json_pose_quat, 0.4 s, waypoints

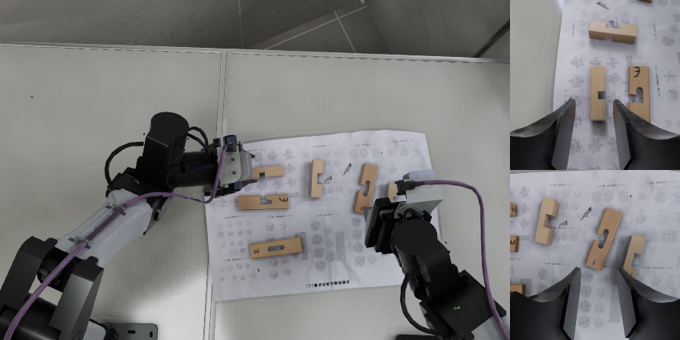R 246 -167 80, 76 22 -62, 16 -98 -15, 39. L 312 57 58, 15 -91 -39, -99 -14 -6, 40. Camera 146 42 1028, 17 1 -99, 4 -100 0
{"right": {"position": [0.246, -0.167, 0.080], "rotation": [0.104, -0.898, -0.041, -0.426], "gripper": 0.039}, "left": {"position": [0.312, 0.057, 0.058], "rotation": [0.342, 0.618, -0.559, 0.434], "gripper": 0.040}}

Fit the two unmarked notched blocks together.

{"right": {"position": [0.253, -0.198, 0.073], "rotation": [0.034, -0.896, 0.061, -0.439], "gripper": 0.040}, "left": {"position": [0.312, 0.057, 0.059], "rotation": [0.339, 0.617, -0.560, 0.436]}}
